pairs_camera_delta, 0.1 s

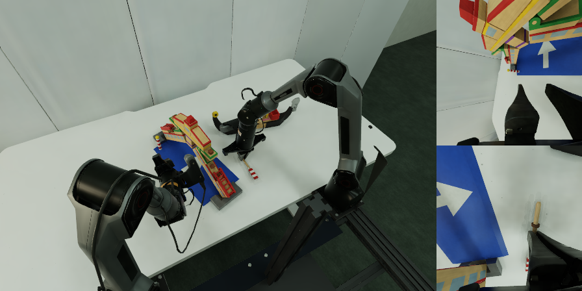R 88 39 972, -4 62 78, 89 -34 31, 6. L -147 70 812, -17 -35 92, 40 83 39, 45. Camera 804, 0 -63 -78

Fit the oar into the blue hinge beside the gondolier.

R: position x=+3 y=-21 z=-20 rotation rx=-8.0 ry=+5.3 rz=+16.8 grip=-6 | L: position x=+1 y=+12 z=+5 rotation rx=-2.7 ry=-0.3 rz=+0.9 grip=-1
